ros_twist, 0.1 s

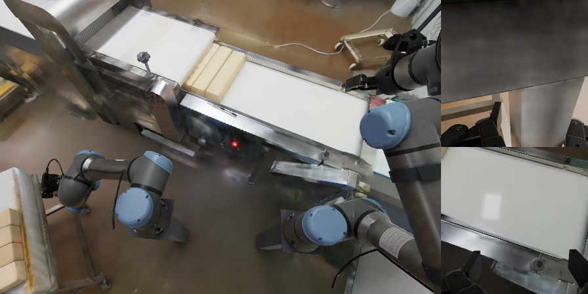R 368 -371 427, 49 0 -87, -1 -100 -1, 88. L 139 1117 -365, -32 88 -36, 94 34 0, 53. Camera -119 29 920, 46 2 -89, 9 -100 2

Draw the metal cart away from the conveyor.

right_twist: {linear: {x: 0.000, y: 0.000, z: 0.000}, angular: {x: 0.00, y: 0.00, z: 0.00}}
right_gripper: {position: 0.088}
left_twist: {linear: {x: -0.015, y: 0.010, z: 0.000}, angular: {x: 0.00, y: 0.00, z: 0.05}}
left_gripper: {position: 0.052}
